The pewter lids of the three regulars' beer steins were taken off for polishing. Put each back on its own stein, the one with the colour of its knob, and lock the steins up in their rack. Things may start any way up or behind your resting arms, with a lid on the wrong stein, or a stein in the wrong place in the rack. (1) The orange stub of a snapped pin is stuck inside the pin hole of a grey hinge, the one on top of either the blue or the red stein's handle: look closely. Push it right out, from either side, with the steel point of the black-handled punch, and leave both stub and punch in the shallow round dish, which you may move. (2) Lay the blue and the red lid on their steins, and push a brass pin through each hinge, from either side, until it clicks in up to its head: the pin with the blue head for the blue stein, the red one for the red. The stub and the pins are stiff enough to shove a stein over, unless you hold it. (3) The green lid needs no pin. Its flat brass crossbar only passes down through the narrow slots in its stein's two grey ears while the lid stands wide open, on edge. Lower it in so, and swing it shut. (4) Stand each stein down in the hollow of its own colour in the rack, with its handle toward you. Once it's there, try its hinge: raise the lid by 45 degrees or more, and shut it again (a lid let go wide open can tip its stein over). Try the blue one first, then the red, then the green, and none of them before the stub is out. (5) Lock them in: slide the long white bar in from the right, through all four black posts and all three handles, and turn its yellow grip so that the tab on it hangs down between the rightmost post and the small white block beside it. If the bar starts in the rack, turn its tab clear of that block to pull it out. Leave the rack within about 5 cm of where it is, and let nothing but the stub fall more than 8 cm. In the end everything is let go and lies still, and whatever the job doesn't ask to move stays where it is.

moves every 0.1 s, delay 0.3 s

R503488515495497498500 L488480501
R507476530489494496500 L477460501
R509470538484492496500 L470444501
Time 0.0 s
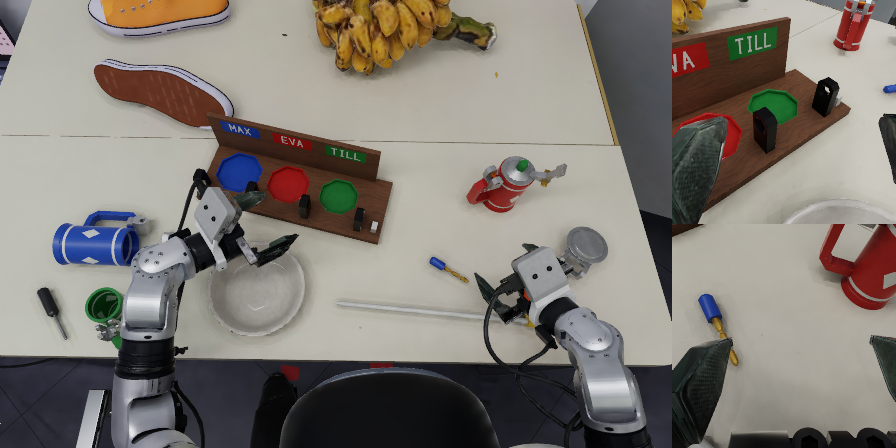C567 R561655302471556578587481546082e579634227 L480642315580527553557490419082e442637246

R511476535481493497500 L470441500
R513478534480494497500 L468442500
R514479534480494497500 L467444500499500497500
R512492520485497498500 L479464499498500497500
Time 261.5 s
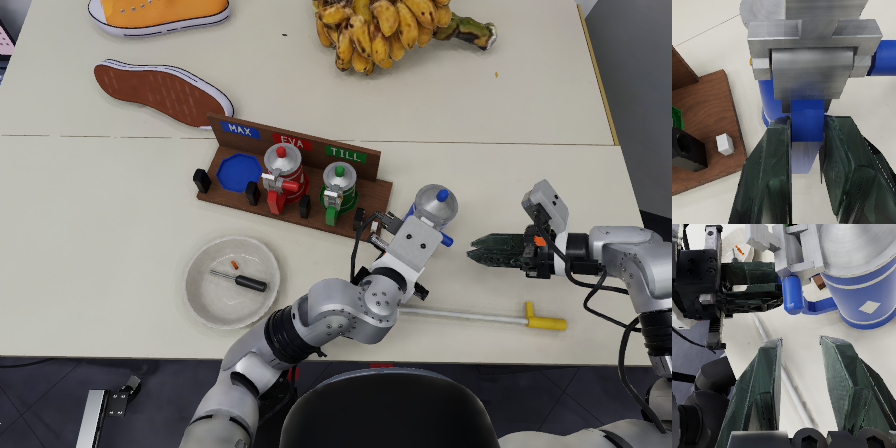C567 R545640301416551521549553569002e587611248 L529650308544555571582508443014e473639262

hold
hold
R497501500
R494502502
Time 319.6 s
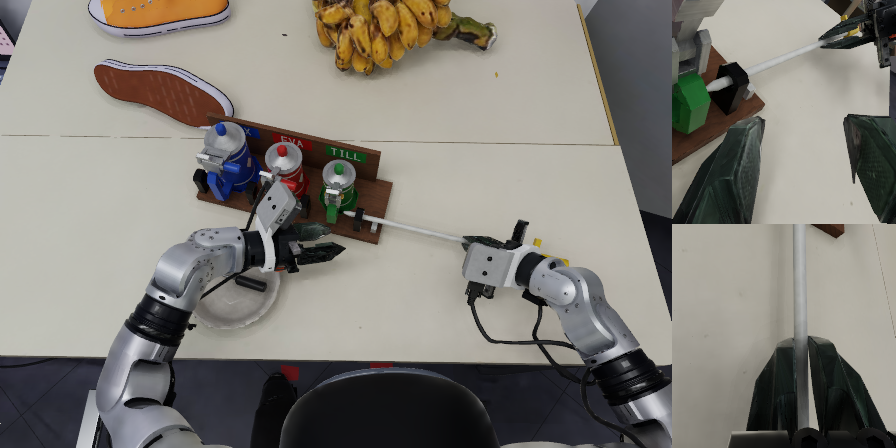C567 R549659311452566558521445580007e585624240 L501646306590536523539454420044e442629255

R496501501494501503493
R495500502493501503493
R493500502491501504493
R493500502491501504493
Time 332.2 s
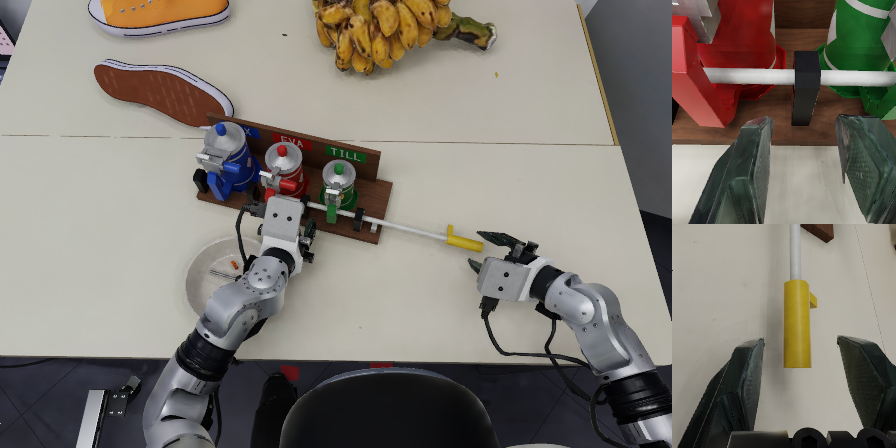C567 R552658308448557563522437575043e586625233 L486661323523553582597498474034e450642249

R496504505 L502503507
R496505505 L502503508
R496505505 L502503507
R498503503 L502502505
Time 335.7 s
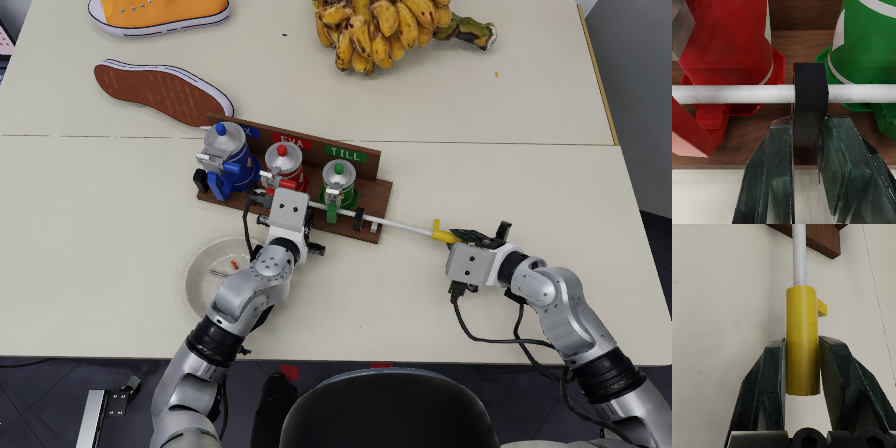C567 R543659312451561562521439577018e583628241 L487664327523553581596499474012e453641252

R493501501498500500500
R492501502
R491501502498500501500
R491501502498500501500
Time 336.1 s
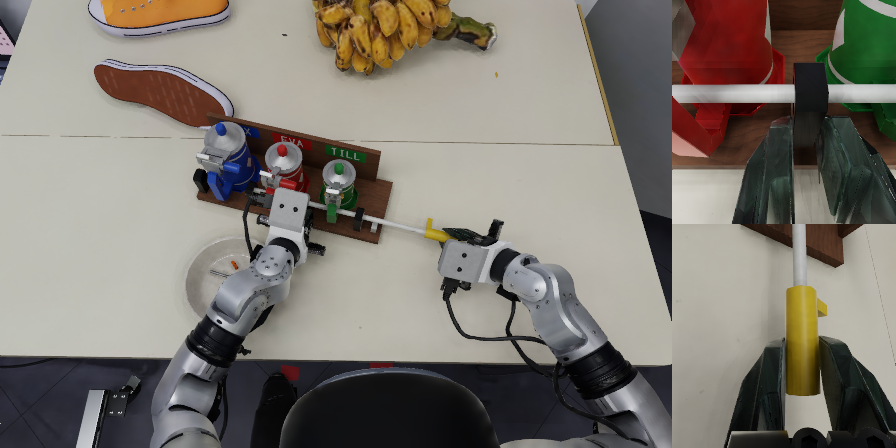C567 R541659313451562561522441578018e582629243 L487664327523553581596499474012e453641252

R492501502498500501500
R491501502498500500500
R493501501
R493501501498499500500
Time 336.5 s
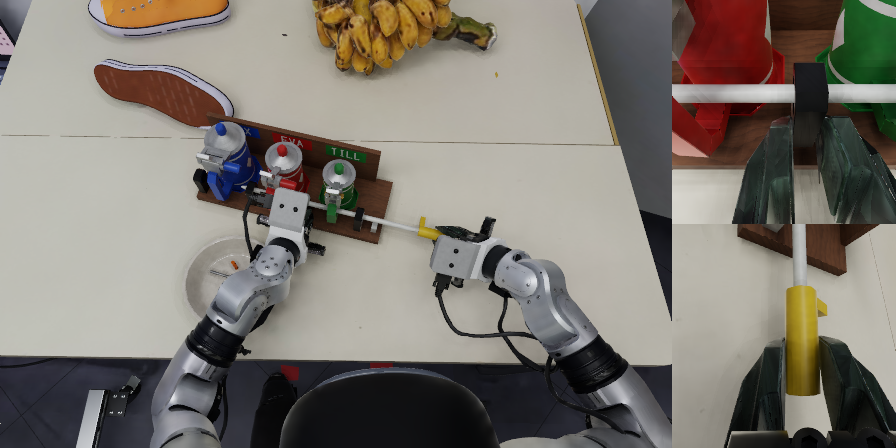C567 R538659314450563559523443579018e581630245 L487664327523553581596499474012e453641252

R493501501
R491501502
R491501502498500501500
R492501502
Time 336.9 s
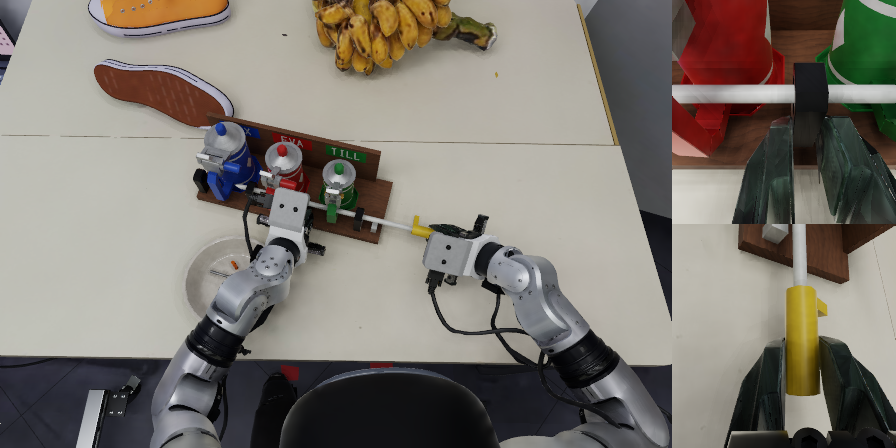C567 R535659314450564558522445580018e580631247 L487664327523553581596499474012e453641252

R492501502
R493501502499500500500
R493501502
R492501502498500500500
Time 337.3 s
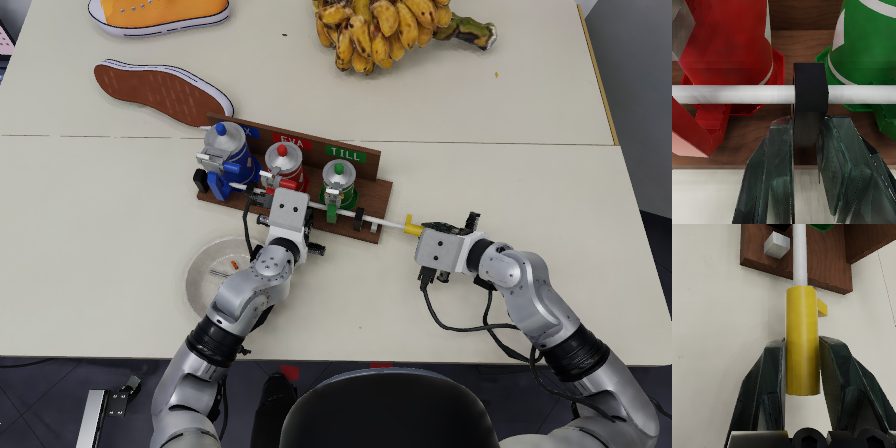C567 R532659315449565557523447581018e578631249 L487664327523553581596499474012e453641252

R491501502
R491501502
R492501502498499500500
R492500502
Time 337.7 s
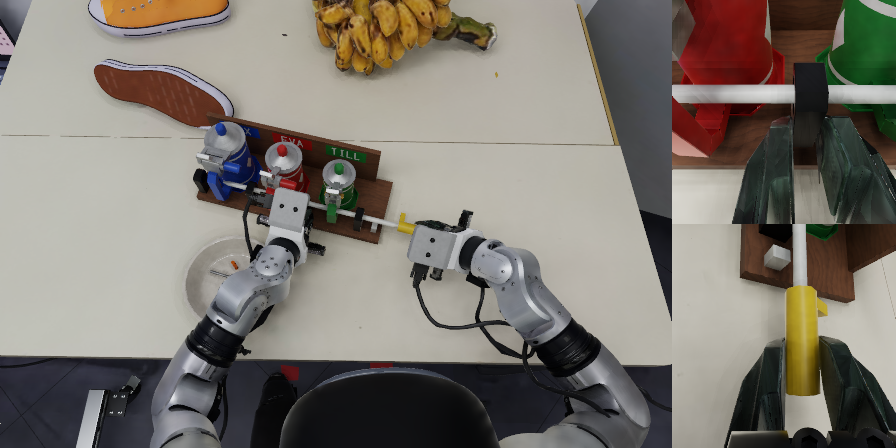C567 R530659315449566556523448582018e577632251 L487664327523553581596499474012e453641252

R493501502
R492501501
R492501502
R491501502499500500500
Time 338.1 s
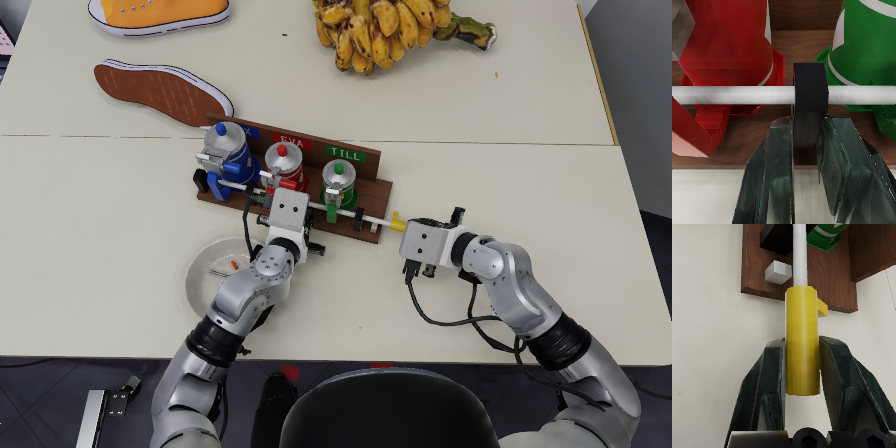C567 R527659316449567554523450583018e575632253 L487664327523553581596499474012e453641252

R491500503
R492500502
R492500502
R491500502
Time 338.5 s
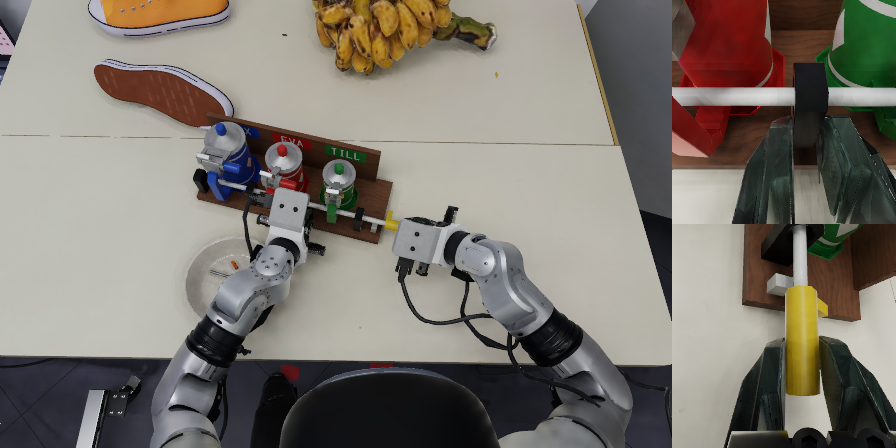C567 R524660317449567554524451584018e574633255 L487664327523553581596499474012e453641252

R490500503
R492500502
R492500502
R491500502
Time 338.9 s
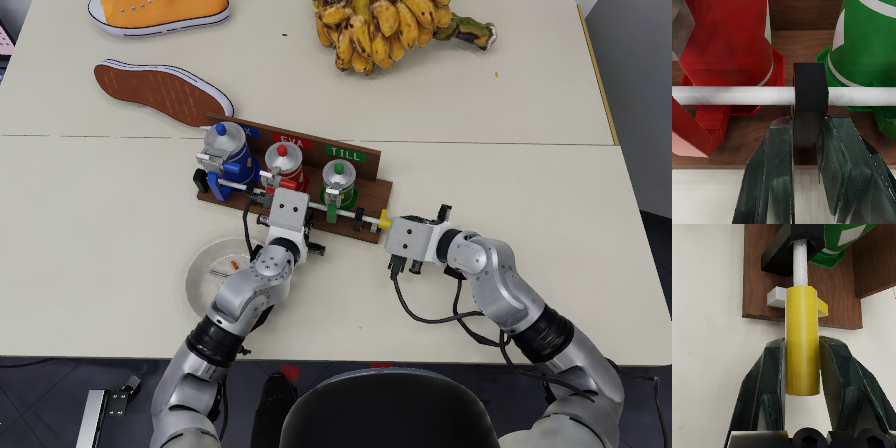C567 R523660317449567554524451584018e572633256 L487664327523553581596499474012e453641252

R490500502
R492500502
R492500502
R490500502
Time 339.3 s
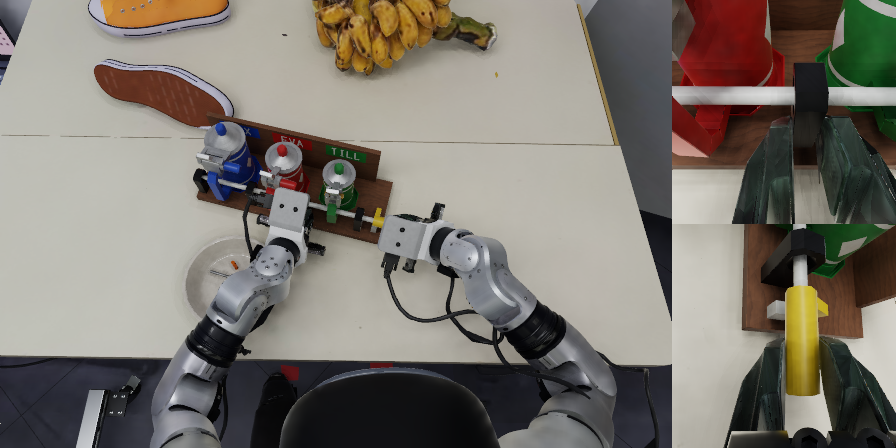C567 R520660318449567554524451584018e571634258 L487664327523553581596499474012e453641252

R489500502
R491500502
R494500501
R496500500
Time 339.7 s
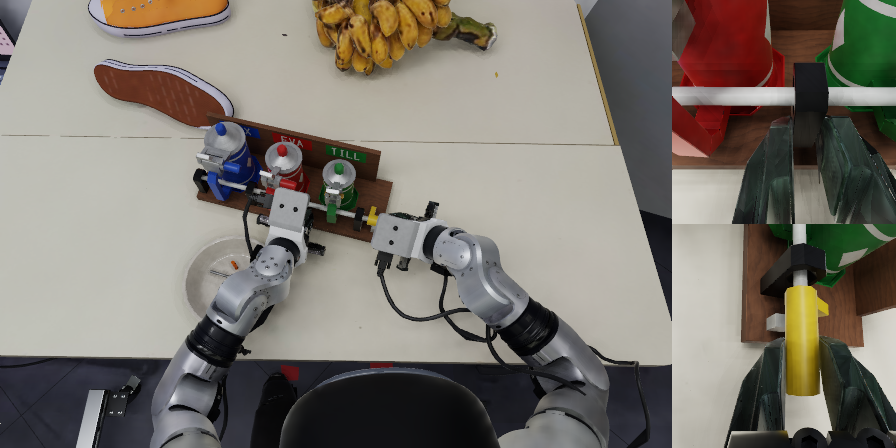C567 R518660318449567554524451584018e569634259 L487664327523553581596499474012e453641252

R497500500
R497500500
R497500500
R498500499
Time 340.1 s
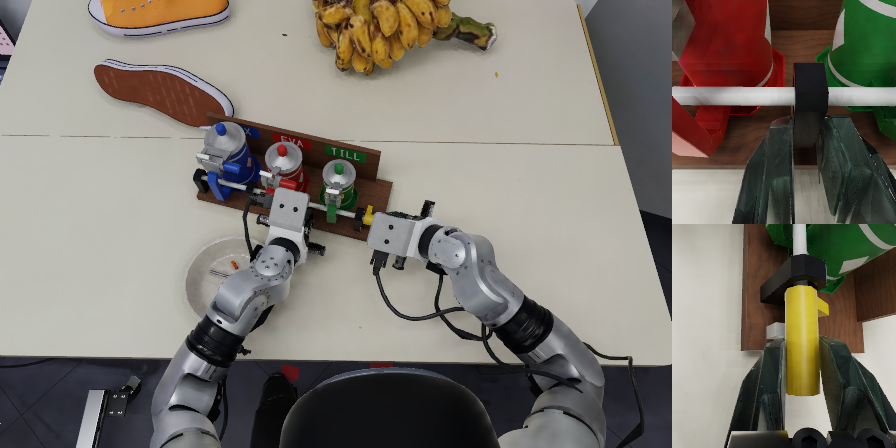C567 R517660319449567554524451584018e568634260 L487664327523553581596499474012e453641252

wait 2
R499500499492499503500
R499500498485499505500
R500501498479500507500
R500501498478500508500
